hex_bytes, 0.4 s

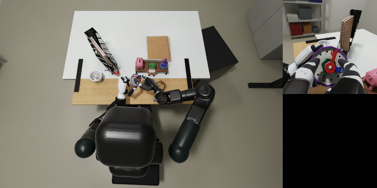R -19 856 395, -86 29 41, 41 -8 91, 33, tips 8 45 211, 14 92 203, -3 55 138, -25 64 135, -47 75 136. L -34 890 405, 86 -43 28, -51 -69 52, 37, tips 7 47 189, 16 137 186, 25 88 133, 47 96 126, 69 107 120. Camera 1120, 1 95 32, 100 -1 0

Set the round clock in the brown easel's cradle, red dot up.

89F8745D694277C4DB2D28376C07E48288AE8068008008008008008008008008008068017FE8108077F3FFF800800800800800800800800800800800800800800800
